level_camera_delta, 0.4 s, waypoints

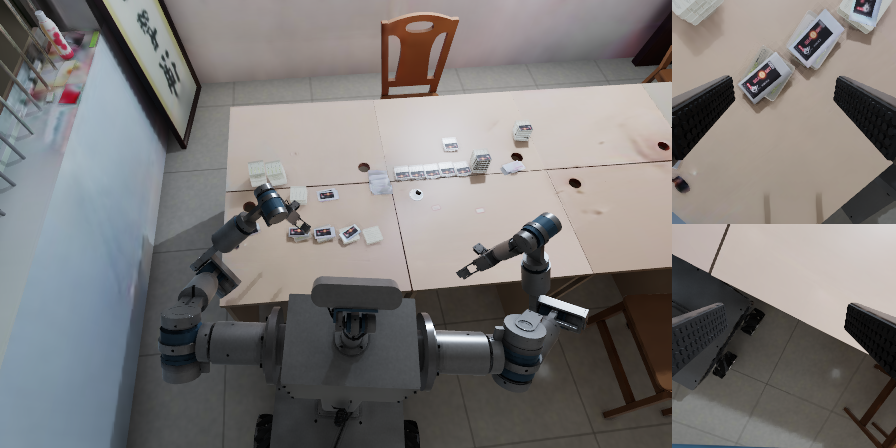R 467 1193 508, -3 97 22, 84 -9 53, 93. L -117 1250 696, 20 95 23, 79 -1 -62, 82. Camera 1388, 1 87 49, 100 -2 0

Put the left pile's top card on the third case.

R498498502500500500500 L435484488497490504510
